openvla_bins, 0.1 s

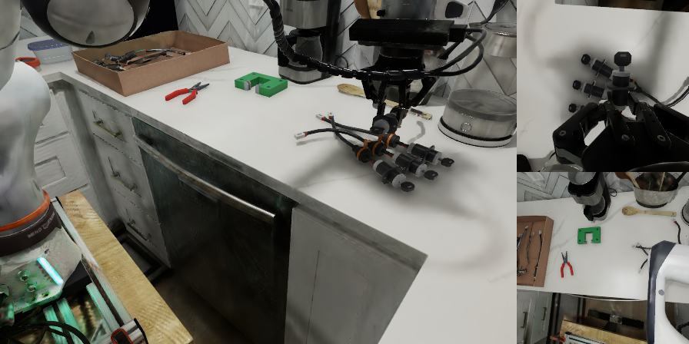R 251 -103 627, 1 89 46, -78 -28 55, 27. Camera 392, -2 -81 -58

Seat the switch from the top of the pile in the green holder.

117 126 131 130 140 136 0
